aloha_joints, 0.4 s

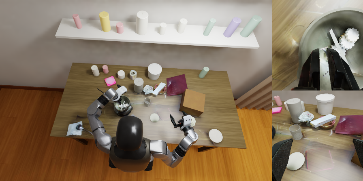R joints 4 -25 -58 -32 19 53 69, 233 -278 192, 89 38 -26, 37 -93 -7, 82. L joints -87 46 -58 18 -61 84 -23, 341 104 123, 19 -21 -96, -69 -72 2, 9. Camera -116 -20 1149, 47 1 -88, 6 -100 2
[-1.519, 0.807, -1.012, 0.306, -1.059, 1.470, -0.404, 0.11, 0.063, -0.441, -1.017, -0.562, 0.334, 0.927, 1.198, 1.00]

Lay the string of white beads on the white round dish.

[-1.526, 0.814, -1.012, 0.304, -1.062, 1.465, -0.404, 0.00, 0.063, -0.441, -1.017, -0.562, 0.334, 0.927, 1.198, 1.00]
